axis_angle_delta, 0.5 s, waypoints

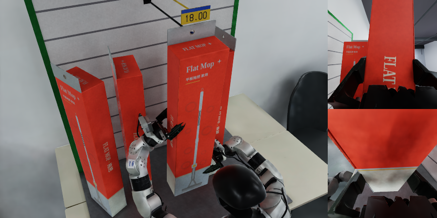R 324 -43 222, 0 97 -25, 100 1 1, 75. L 300 63 526, -3 -79 62, -100 0 -4, 75. Camera -360 359 1104, 74 -28 -61, -38 -93 -3

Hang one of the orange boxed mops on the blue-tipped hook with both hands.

right position: -0.4 -0.1 -0.8; rotation: -0.38 0.88 0.28 3.2; gripper: 5.9
left position: 1.7 -0.3 -0.8; rotation: 0.22 0.84 0.50 4.7; gripper: 5.9
